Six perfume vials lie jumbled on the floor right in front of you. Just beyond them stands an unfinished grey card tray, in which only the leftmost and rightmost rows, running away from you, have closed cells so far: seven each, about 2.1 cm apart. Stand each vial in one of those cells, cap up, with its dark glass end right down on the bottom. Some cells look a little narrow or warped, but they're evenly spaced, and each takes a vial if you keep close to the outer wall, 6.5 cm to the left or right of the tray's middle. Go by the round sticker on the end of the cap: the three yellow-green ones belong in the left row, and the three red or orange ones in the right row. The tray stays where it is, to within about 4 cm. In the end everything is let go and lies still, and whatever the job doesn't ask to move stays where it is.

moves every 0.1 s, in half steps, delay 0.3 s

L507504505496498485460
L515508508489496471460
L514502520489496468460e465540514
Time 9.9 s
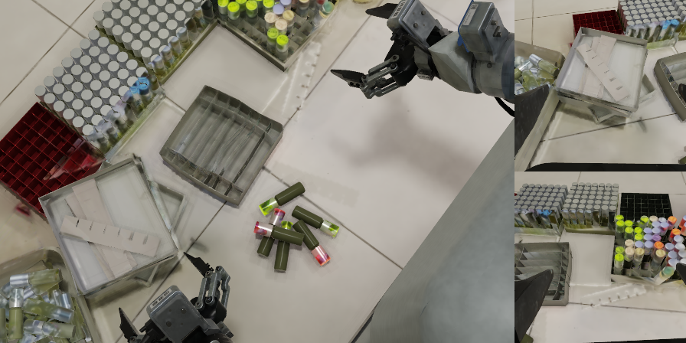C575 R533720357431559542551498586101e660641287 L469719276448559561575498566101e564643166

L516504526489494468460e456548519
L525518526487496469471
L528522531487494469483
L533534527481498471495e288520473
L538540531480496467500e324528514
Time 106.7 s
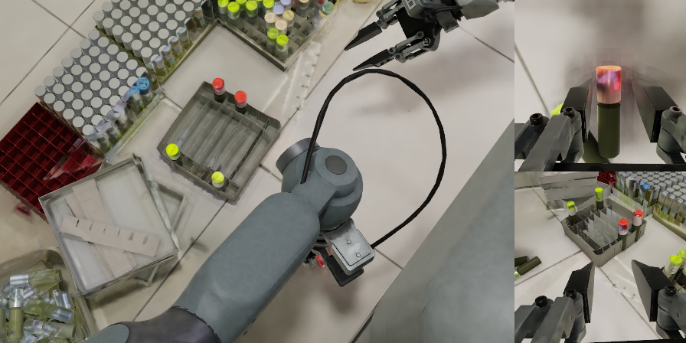C575 R537736356419552472467500594034e643618373 L528776290508599487416500446033e472660237

L504500502500500500486
L504500502500500500486
L503500500500500500486
hold
hold
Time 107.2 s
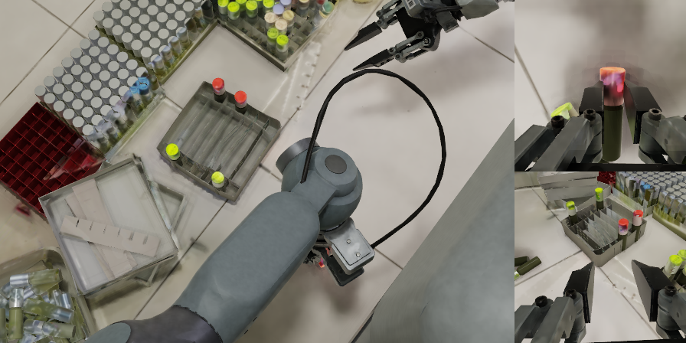C575 R537736356419552472467500594034e643618373 L528776290508599487416500446015e472660237

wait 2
L500490500
L500482500
L501464502
L497452503
L489462499503516500490
L480478491503532500490
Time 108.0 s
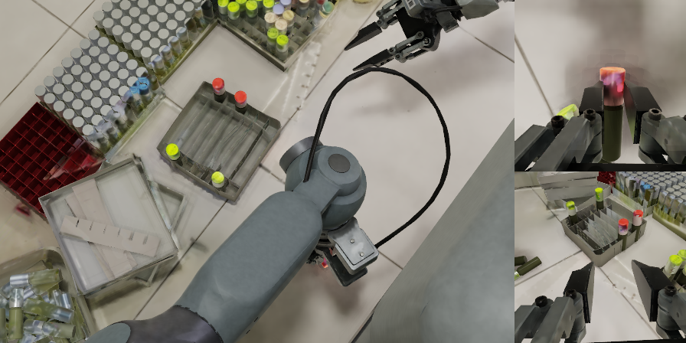C575 R537736356419552472467500594034e643618373 L529774289508599486416500446015e472660237

L466490478501538502490
L460492474500540500490
L453496469500540500490e459456513
L450498468498538501490e456448519
L448502465500540503490
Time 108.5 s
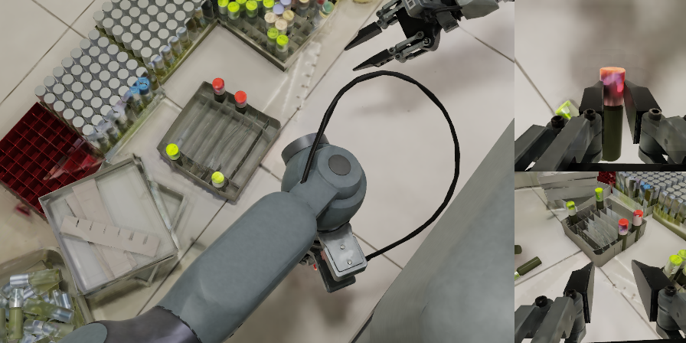C575 R537736356419552472467500594034e643618373 L525767287505599486406500466015e466655237

L448506465498540501490
L452510462497538500490e467450530
L454512470498538501490e472446547
L467508483500524503490
L479512484496524501490
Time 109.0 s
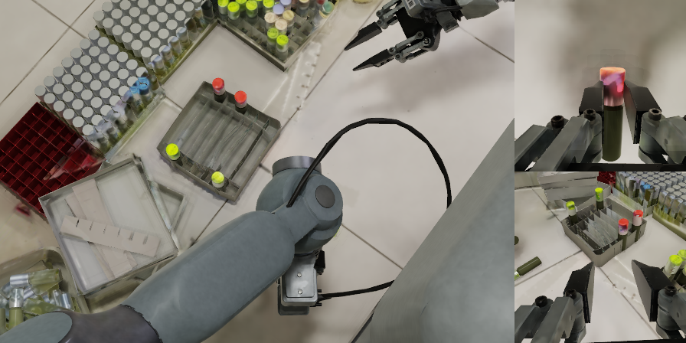C575 R537736356419552472467500594034e643618373 L514768279500599485400500500015e458645240

L481518487497530500490e499472555
L480514491498522501490e499466561
L480514498500510503490
L488518502
L496514501e508490535
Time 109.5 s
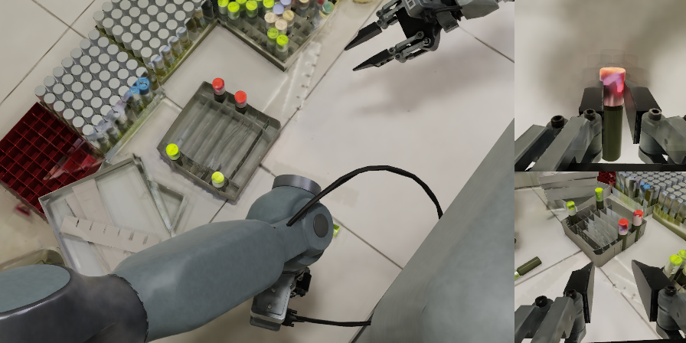C575 R537736356419552472467500594034e643618373 L509772274496599484403500525015e455637249

L500512500e509486539
L493510504
L492508499498500501518
L497502500498500501518
L500500500499500498515
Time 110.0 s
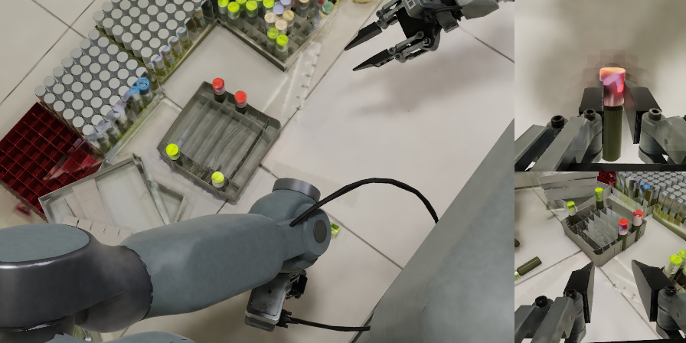C575 R537736356419552472467500594034e643618373 L507775275495599484404499528015e456635257

L500500500500500500505
hold
hold
hold
L500492500516500494500
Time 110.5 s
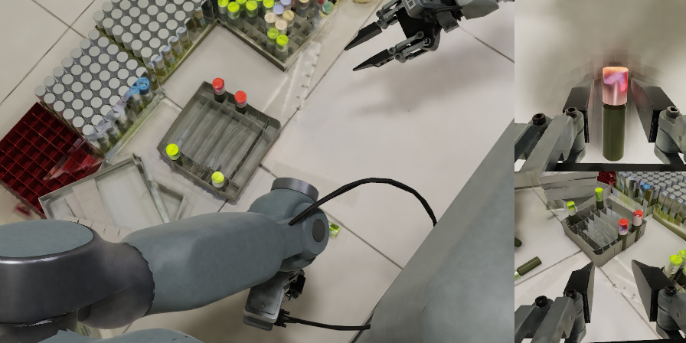C575 R537736356419552472467500594034e643618373 L507776275494599484404499528031e456635258

L500486500531500490500
L498488486532500489500
L508492491534500487500
L506496492535500489500
L503498487534500490500
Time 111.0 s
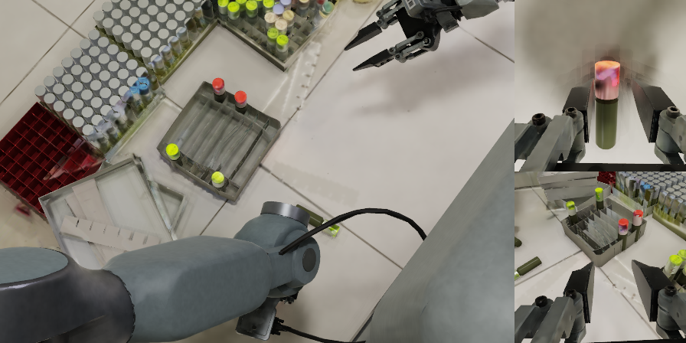C575 R537736356419552472467500594034e643618373 L506775276498600499404499528032e453632251

L505500488534500487500
L503500487534500487500
L498502488534498490500
L495504488534498490500
L497506487518500493500
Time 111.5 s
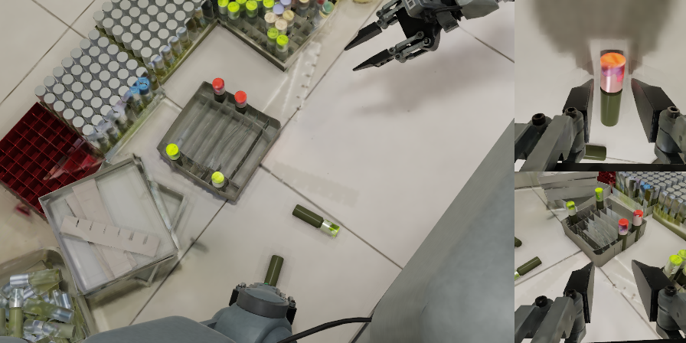C575 R537736356419552472467500594034e643618373 L507773277509594532404499528032e448631235

L493508488
hold
hold
hold
hold
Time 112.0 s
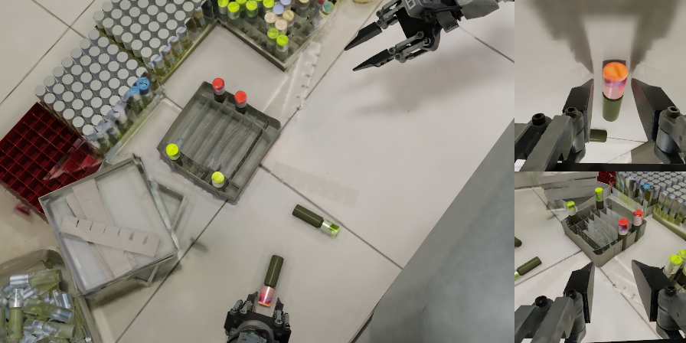C575 R537736356419552472467500594034e643618373 L507774275514587548404500527032e448632226

L498504501501502502500
L498508501500504503500
L500508500498504501468
L500504497500502500468
L499502496500500500479
L499502496500500500486
L501502494498500501486
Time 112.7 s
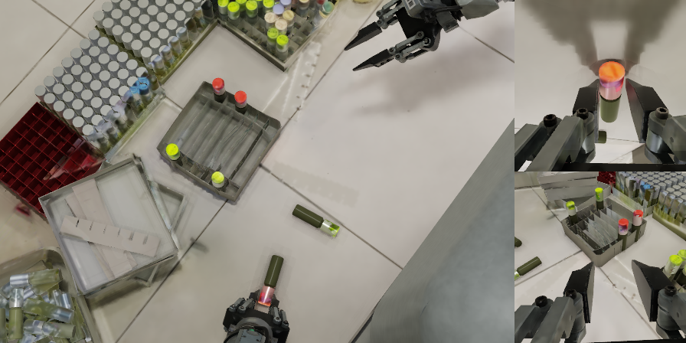C575 R537736356419552472467500594034e643618373 L506774276514587548404499529018e449633227

L501502494498500501486
L502502496
L502502496
hold
hold
L500500497499500498514
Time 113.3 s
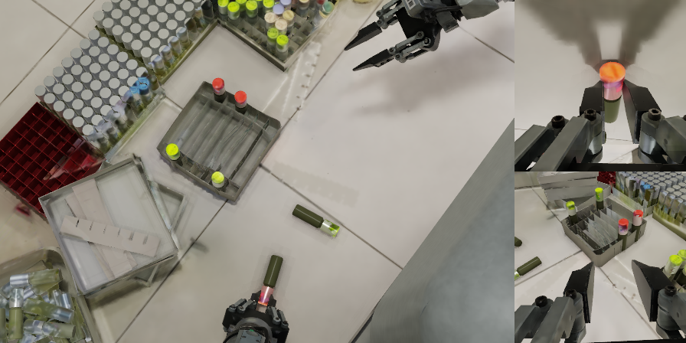C575 R537736356419552472467500594034e643618373 L506774276514586548404499529015e449633227

L500500497499500498507
L500500497500500500505
L497498505
L498498504
L498498504
L498502501
L498504501
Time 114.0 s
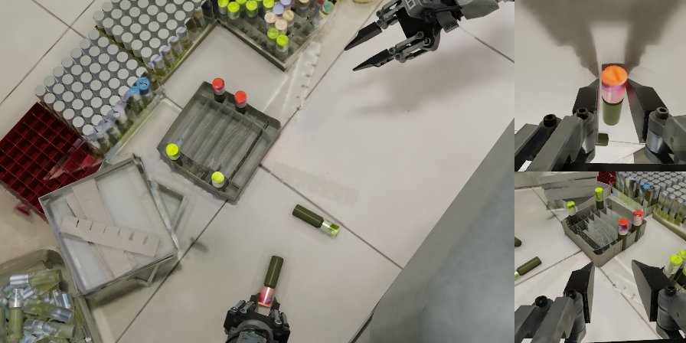C575 R537736356419552472467500594034e643618373 L507775275514587548404499529022e449633227

L498504501500500500479
L501502502500500500479
L501500502500500500486
L501500502500500500486
L501500502500500500486
hold
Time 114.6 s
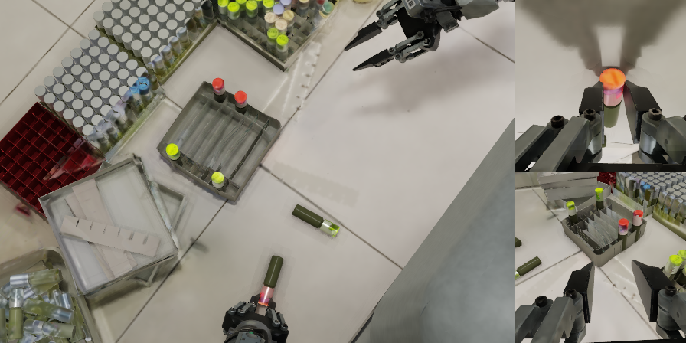C575 R537736356419552472467500594034e643618373 L506775275514587548404499529015e449633227

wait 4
L500490500
L500482500
L500464500
L497452497
L501452504501486492490
L501460510500470484490
L502464514499464480490
L503464519499464480490
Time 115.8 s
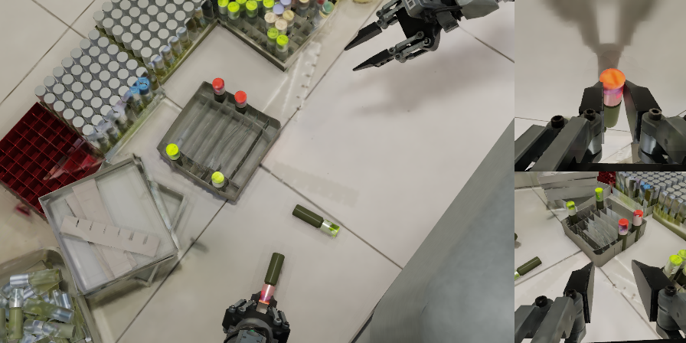C575 R537736356419552472467500594034e643618373 L506768275513587548404500527015e447629225

L501464523500464482490
L500466526502464480490
L502468524501466479490
L501470523501466479490
L500472528502464480490e508502460
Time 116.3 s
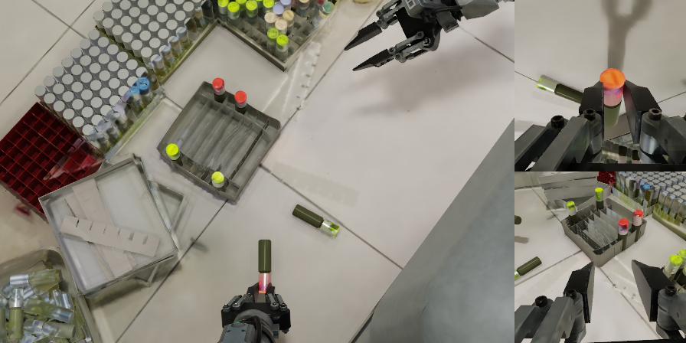C575 R537736356419552472467500594034e643618373 L506760279512585551401516496015e446625216

L500474528502464480490e511506460
L502474530501466479490
L498474533501466479490
L498474535503466479490
L498476533503466479490
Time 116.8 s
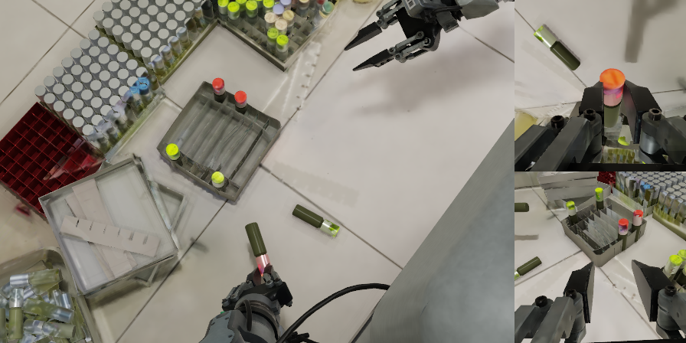C575 R537736356419552472467500594034e643618373 L506754285511584554412533466015e447625208

L498480533501466479490
L498480535501466479490
L498480538503466479490
L497482537503466479490
L497484537502466477490
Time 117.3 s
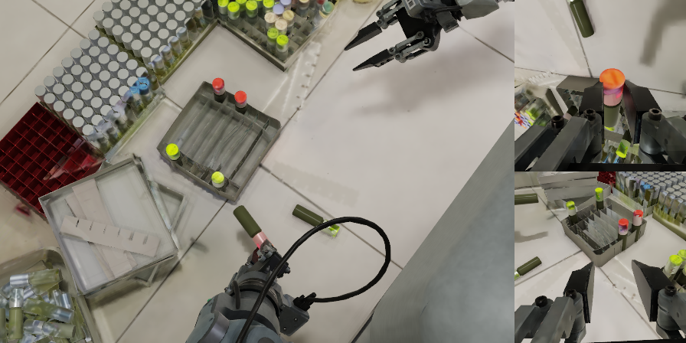C575 R537736356419552472467500594034e643618373 L505749293509582557434548442015e449627204

L496484539502466477490e519524479
L496486539503466479490e520526481
L494488536502466477490
L495490538502466477490
L493488545503466479490
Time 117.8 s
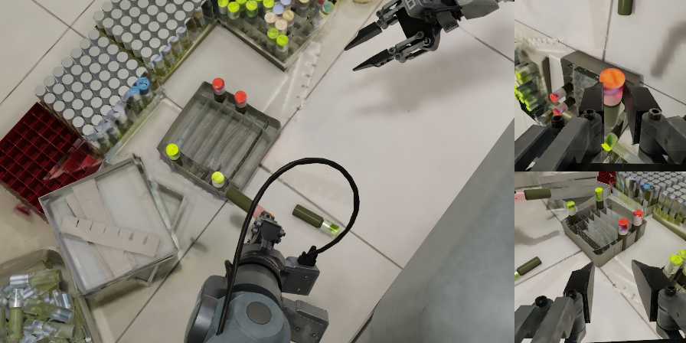C575 R537736356419552472467500594034e643618373 L505745302508580560466559427015e452632201

L498490541504468476490
L494492539504468476490e527532485
L492494540502468477490e530536486
L495496541504468476490
L495494541505468478490
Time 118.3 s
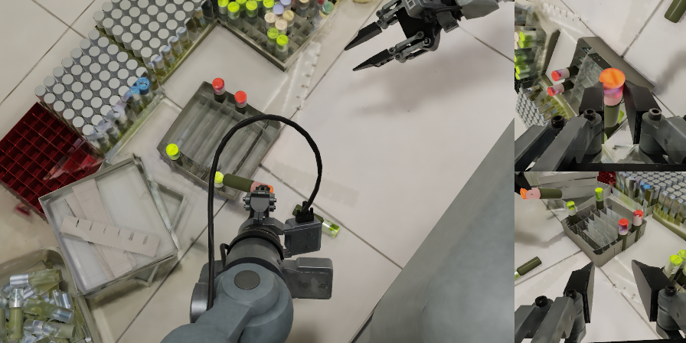C575 R537736356419552472467500594034e643618373 L505743311506577563502563422015e456638200

L491498536502468477490
L495498538504468476490
L491498539504468476490
L494502534502468475490
L491500536504468476490e545540494
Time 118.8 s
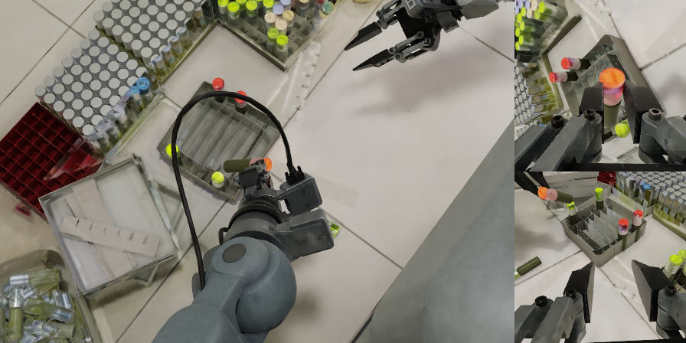C575 R537736356419552472467500594034e643618373 L505742321505575566538560429015e463646198

L493502535504468476490e547542494
L494504534502468475490
L493504532502468475490
L492504530504468473490
L493508529504470473490
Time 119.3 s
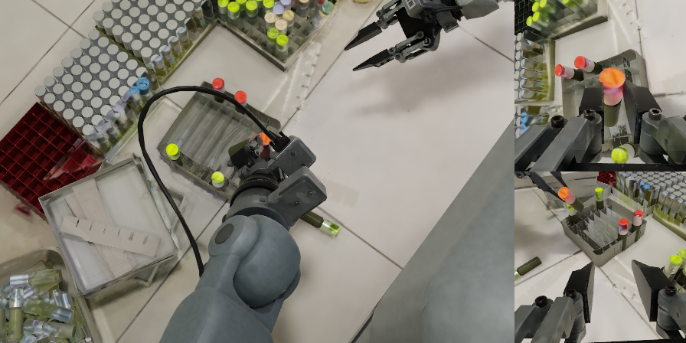C575 R537736356419552472467500594034e643618373 L504742330503572569568549446015e472655198

L492508528504472476490
L491504518501482486490
L493504514503484487490
L493506514503482485490
L497508515503482485490
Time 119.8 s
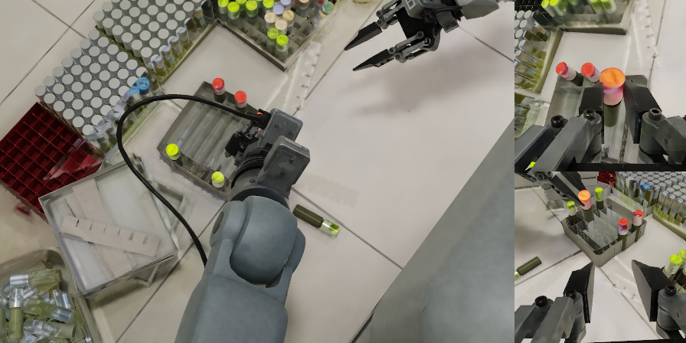C575 R537736356419552472467500594034e643618373 L504743337501570572589532467015e482663199

L495504509501488492490
L496504508502488490490
L495504509501484486490
L495508512502482483490
L493504511501486489490
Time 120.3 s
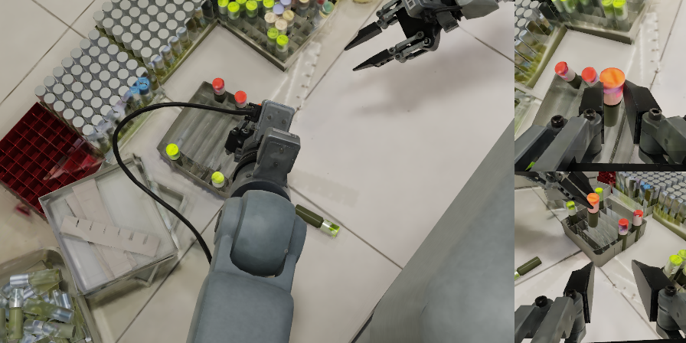C575 R537736356419552472467500594034e643618373 L504744340500568573595522480015e487666200

L494504502500494497490
hold
hold
hold
hold
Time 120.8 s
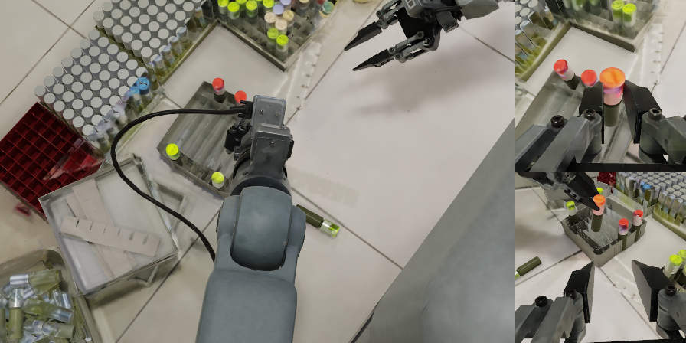C575 R537736356419552472467500594034e643618373 L503745343499567574599513489015e492669201

L496506508503488487490
L497508515503478479490
L498508510502482483490
L499506508503484485490
L496508511503480482490
L499508511503482482490
L498508510503482479490
L495510509504478476490
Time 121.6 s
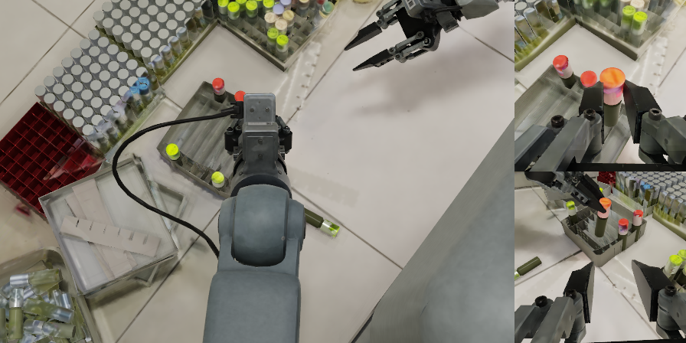C575 R537736356419552472467500594034e643618373 L503746345498566575600499504015e498671201

L498508507503482482490
L501506502501492492490
hold
hold
hold
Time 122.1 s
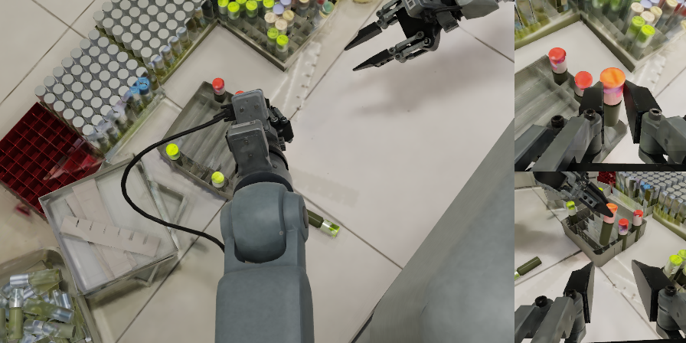C575 R537736356419552472467500594034e643618373 L503748347497564577596482519015e505674203

hold
L497506503
L497514503503498500490
L498518504
L504520502
L505516503
L505512503
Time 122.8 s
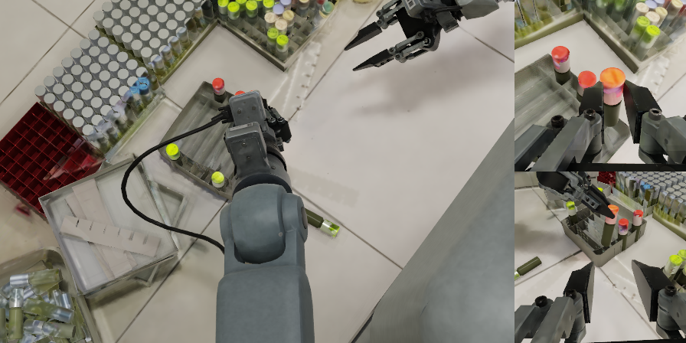C575 R537736356419552472467500594034e643618373 L502750348496563578596481520015e506674203

L501508504
L501506504
L498502504
L497500505
L497500505
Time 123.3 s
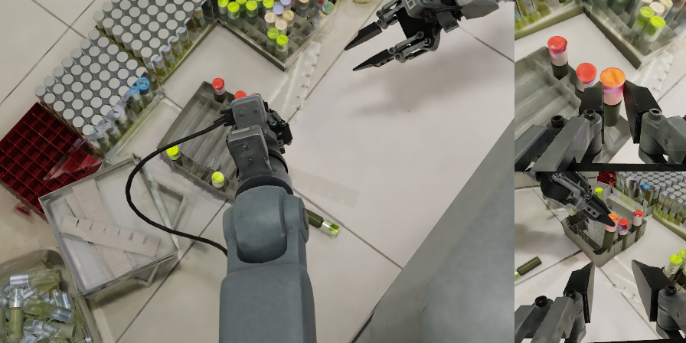C575 R537736356419552472467500594034e643618373 L502753348496563577596481521015e506675205

L495500507
L497502505
L495504504
L498506501
L500506500501502502490
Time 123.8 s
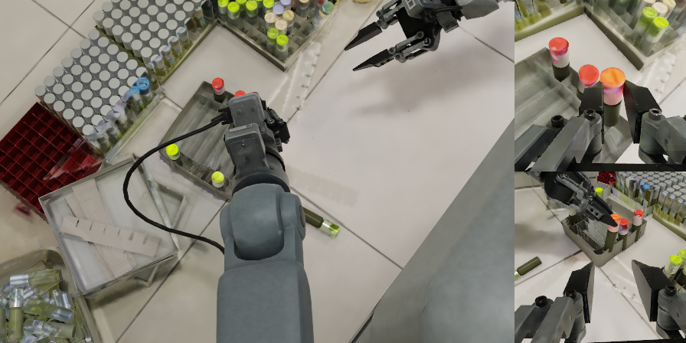C575 R537736356419552472467500594034e643618373 L502754349496563577596481520015e506675205

L504504499504502507490
L505506496505500509490
L509510492505500509490
L509510492506500511490
L512512493506500511490
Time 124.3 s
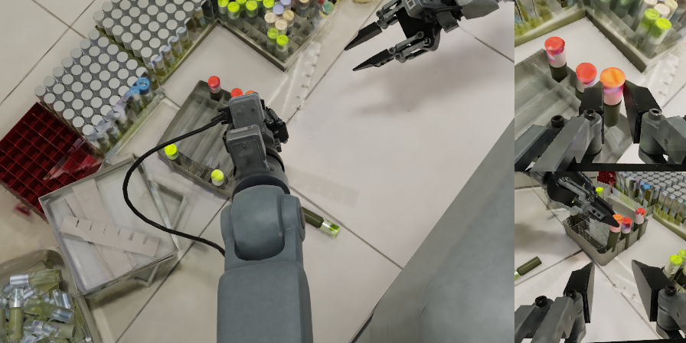C575 R537736356419552472467500594034e643618373 L501754350494561579597484520015e506675206

L512512493506500511490e500500497
L512514493506502511490e499500498
L514516491505502512490
L507518489503500510490
L512516493505500509490
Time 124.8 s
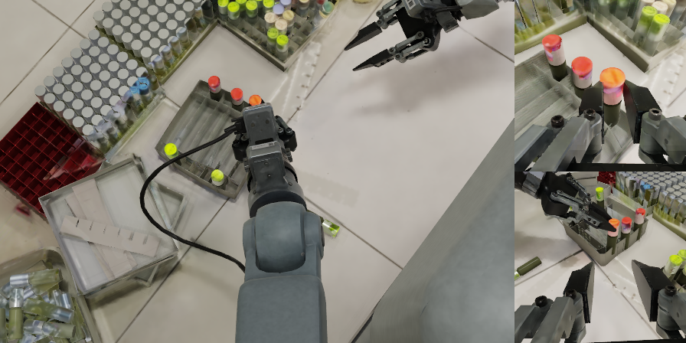C575 R537736356419552472467500594034e643618373 L503756349488555583598491519015e508675205

L509514495506502508490
L511516494504502505490
L503512495
L504504499
L504500499
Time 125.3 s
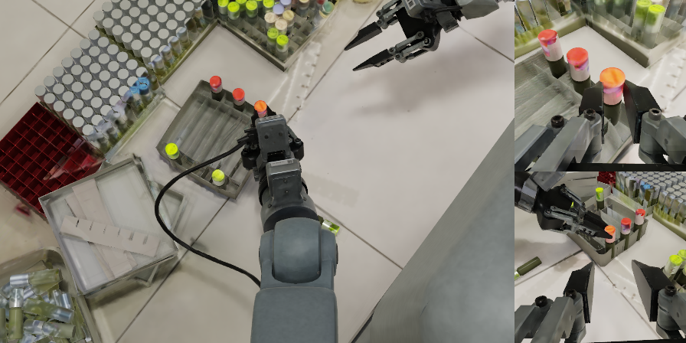C575 R537736356419552472467500594034e643618373 L504759348484550585598499519015e509675205

hold
hold
hold
hold
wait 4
R501500494514492498500 L500500500498500501514
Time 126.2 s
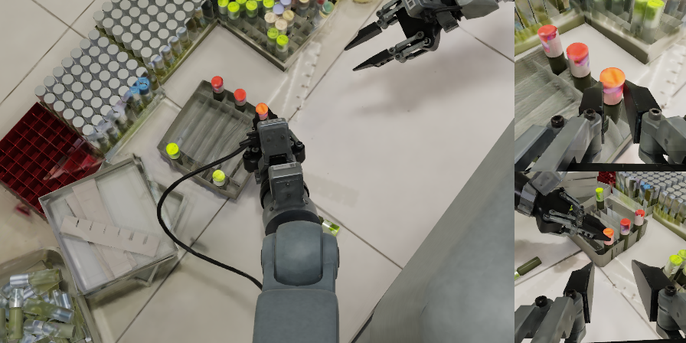C575 R537736356419552472467500594034e643618373 L505760347484549586598499518015e510676205

R500502487529482497500 L500500500501500502514
R496500480533478496500 L499486496501500502512
R492500478532480494500 L499476490
R494502474532478494500 L500452484
R493502470530476496500 L502440483
R494504468529476497500 L492432475502502499506
R493506467527478495500 L486430470503506500506
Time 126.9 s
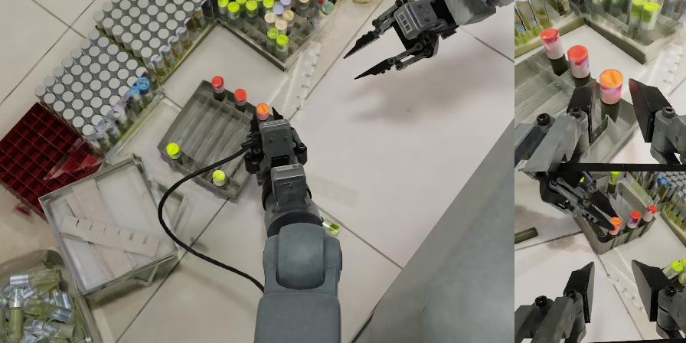C575 R537738353426563474452478585034e644615374 L506757345484550585598500518028e509675202

R495504475517486496500 L484450477503506500505
R491502474514486498500 L484458472503506500500
R497508474520480496500 L480458457503508500500
R495506473517484496500 L475466458
R494504474516484497500 L475468458503506500500
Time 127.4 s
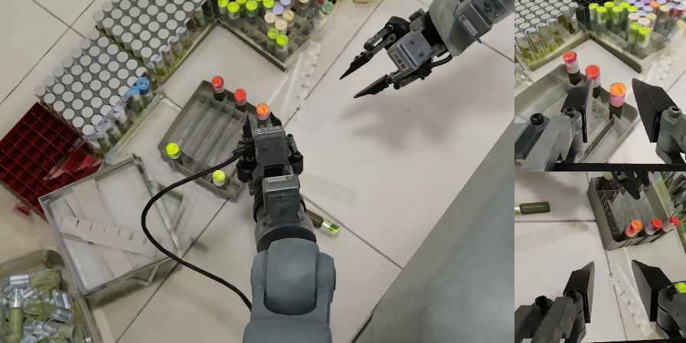C575 R536740347434571477436463568034e643615374 L504744339488549586599500514033e504669191

R496508470517480496500 L479468450502508499500
R494508471516482494500 L468474443501506502500
R493508470516482494500 L472472448503506500500e484458453
R494510468517480496500 L474478441503506500500e485454450
R494510468515480496500 L467482439501506502500
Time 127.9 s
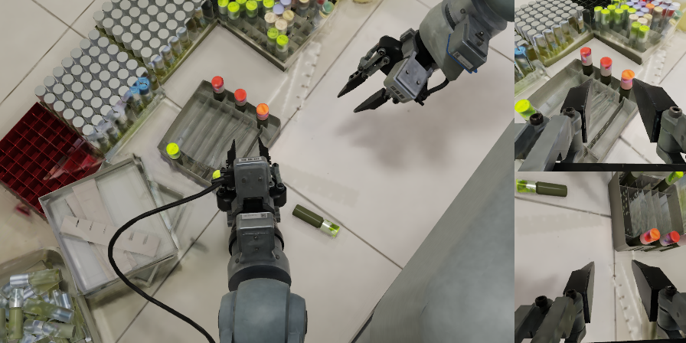C575 R536742341441578479425456549034e642618374 L498737326493549587600499508034e496660179

R497512468516480494500 L470484439501506502500
R494512471516478494500 L469484437501506502500
R495510465513480494500 L473490439500506500500
R493512470516480494500e487534490 L470492439501508502500
R493514464516476494500e485538489 L469490437501508502500
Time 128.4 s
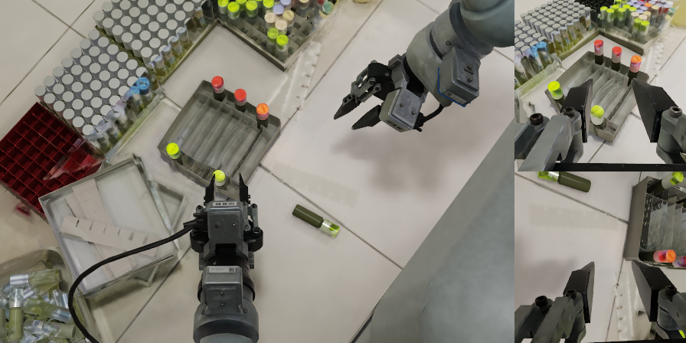C575 R535746334448584482416454528034e639624374 L492732311498548588600499502034e491648168

R494512468512480495500 L470498445501506502500
R496514467515476493500 L472498445501506502500
R496520461519470492500 L470500436500508500500
R492510468509482495500 L474502456
R497512471511482494500 L479502468501506502500e501484492
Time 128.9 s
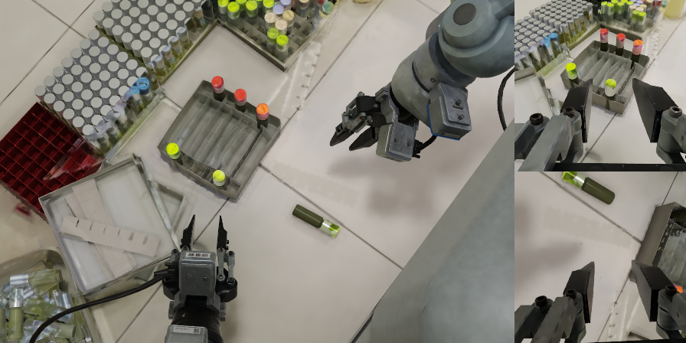C575 R534750327457589485410457504034e635632372 L486730296504546589600500495034e486635161

R497520471518472490500 L486498467503510500500e501486492
R493524454517464489500 L479504471
R495524460517464489500 L485502489
R496526464515466487500
R498526463514466488500
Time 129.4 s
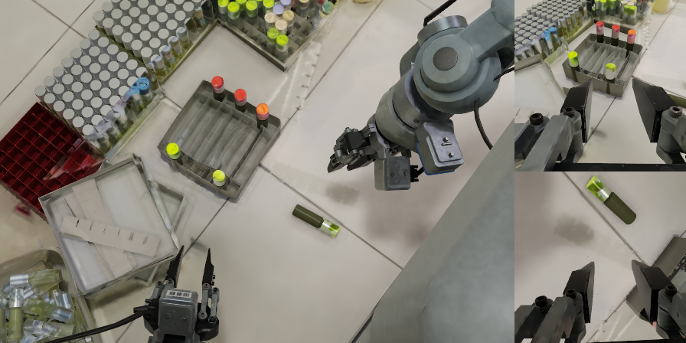C575 R533754318466593489409465477034e626641371 L482730286511546588599499488034e484629159

R494524468514464488500
R498526470514464486500
R495524473513464487500
R496524477511466488500
R499516490508478491500
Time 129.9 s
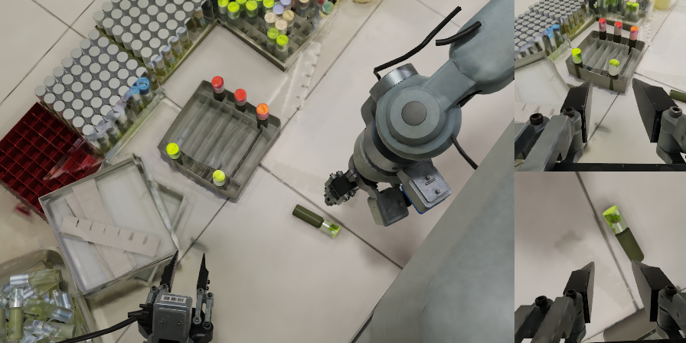C575 R533760309480598493419479445034e612651369 L481730285510546588599500488034e484628158

R498514491506480492500
R501516492506478492500e473516486
R498514488505478493500e473516486
R502510496503486495500
R500510497505486493500
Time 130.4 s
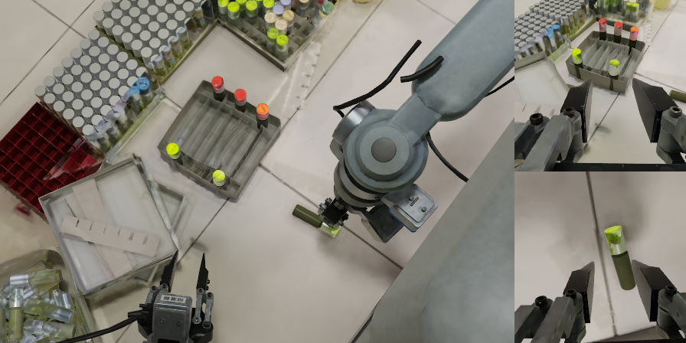C575 R532764304490599497434491426034e599657366 L481730285510546588599500488034e484628158

R502512496505482491500
R498514491504478489500
R499512498504482492500
R498506501503492497500
R503504503
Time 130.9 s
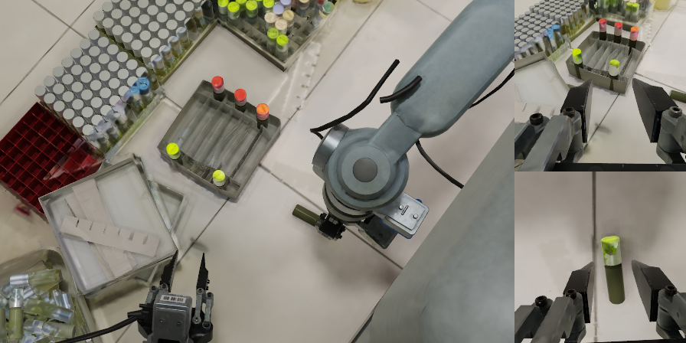C575 R532767301497600499446497416034e593660363 L481730285510546588599500488034e484628158

R503502500
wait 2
R503512500
R504522499499500498500
R504518499
R503516500
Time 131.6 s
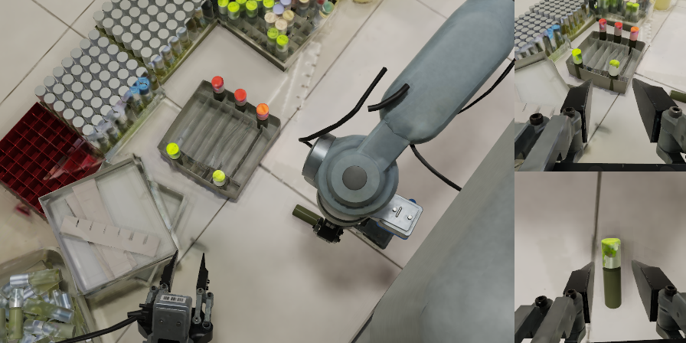C575 R532768301499600500451500413034e589661362 L481730285510546588599500488034e484628158

R500518497
R503518497
R503512500
R503512500
R502514499
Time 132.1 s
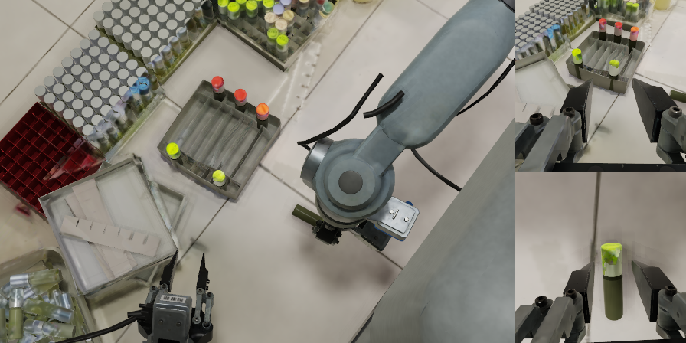C575 R532773301500600500451500413034e589661361 L481730285510546588599500488034e484628158

R502512499
R502508499
R500508500
R502506499500500500466
R502502499500500500466
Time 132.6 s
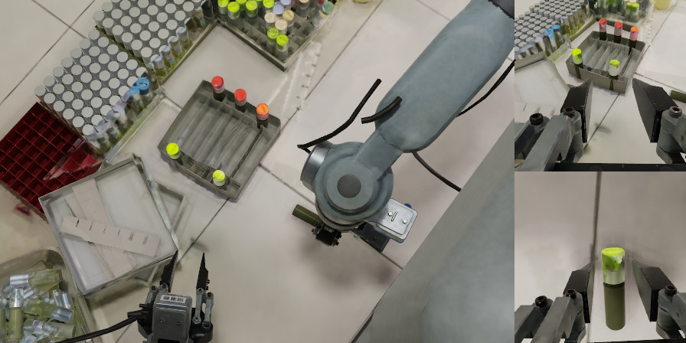C575 R532775301500600500451500413034e588662360 L481730285510546588599500488034e484628158

R502500499500500500477
R502500499500500500484
R502500499500500500484
R502500499500500500484
hold
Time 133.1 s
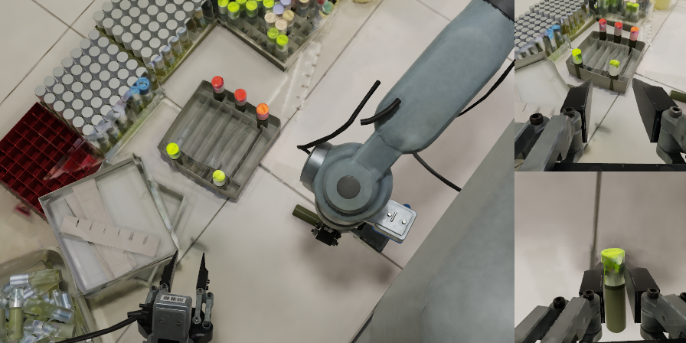C575 R532776301500600500451500413017e588662360 L481730285510546588599500488034e484628158

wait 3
R500492500
R500482500
R497464500
R494450502
R491462502498484501490
R491482502498468501490
R494494505501462502490
R495494504501462502490
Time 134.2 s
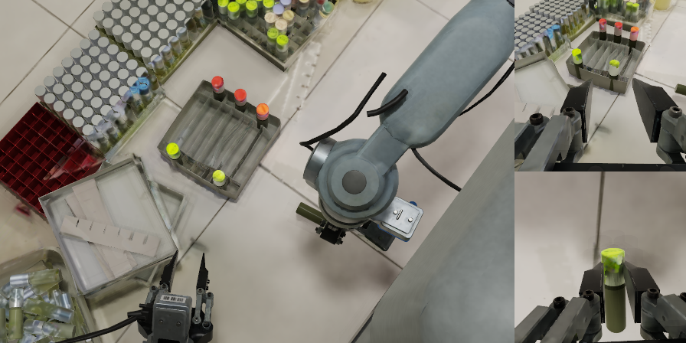C575 R533770300501600500453500412017e589661362 L481730285510546588599500488034e484628158

R496494501498462501490
R494494502498462501490
R494496508500462500490
R494496505500462500490e451470522
R492496506501462502490e440464524
